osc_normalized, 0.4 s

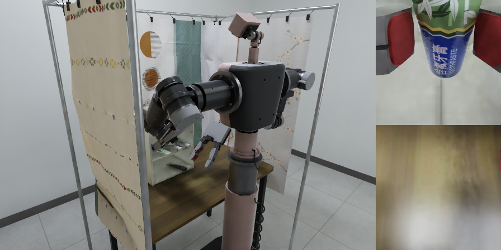R 298 9 124, 0 66 -75, 100 1 1, 106. L 480 183 203, 68 18 -71, -25 97 1, 37. Camera -596 848 805, 72 -60 -34, -64 -77 0

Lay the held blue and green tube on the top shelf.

[0.000, 0.000, 0.000, 0.000, 0.000, 0.000, -0.99, -0.039, -0.011, 0.038, 0.000, 0.005, 0.002, 0.31]
